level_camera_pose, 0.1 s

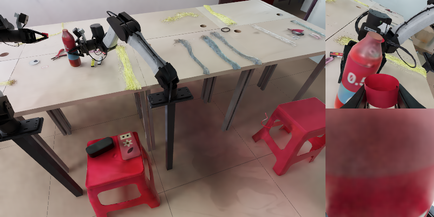R -524 501 932, -94 4 -34, -34 1 94, 59. L -602 402 885, 93 18 32, 37 -40 -84, 28. Camera 597, -1 73 68, 100 2 0
R369625483406504466466501594059 L349601471593518532537460416028

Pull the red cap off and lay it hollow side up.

R369625483406504466466501594020 L348612472591525533539476411000
